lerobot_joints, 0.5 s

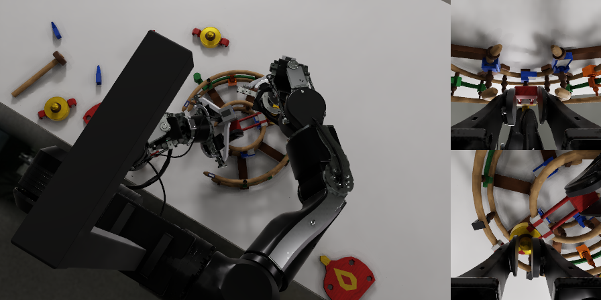R joints 59 6 -73 54 67 -27 -77, 367 -27 88, 4 -1 -100, -22 98 -2, 16. L joints -2 -17 30 96 -14 -12 37, 299 30 64, 60 -47 -64, 61 79 0, 28. Camera 38 -107 1193, 18 11 -98, 53 -85 0
{"right_j1.pos": 58.9, "right_j2.pos": 5.8, "right_j3.pos": -73.2, "right_j4.pos": 53.6, "right_j5.pos": 66.9, "right_j6.pos": -26.9, "right_j7.pos": -76.6, "right_grip.pos": 19, "left_j1.pos": -1.9, "left_j2.pos": -17.2, "left_j3.pos": 30.2, "left_j4.pos": 96.1, "left_j5.pos": -14.1, "left_j6.pos": -12.0, "left_j7.pos": 36.9, "left_grip.pos": 33}

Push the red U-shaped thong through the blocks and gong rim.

{"right_j1.pos": 58.9, "right_j2.pos": 5.7, "right_j3.pos": -73.4, "right_j4.pos": 53.7, "right_j5.pos": 67.2, "right_j6.pos": -27.0, "right_j7.pos": -76.9, "right_grip.pos": 15, "left_j1.pos": -0.4, "left_j2.pos": -18.6, "left_j3.pos": 29.4, "left_j4.pos": 99.1, "left_j5.pos": -15.2, "left_j6.pos": -12.0, "left_j7.pos": 37.0, "left_grip.pos": 29}
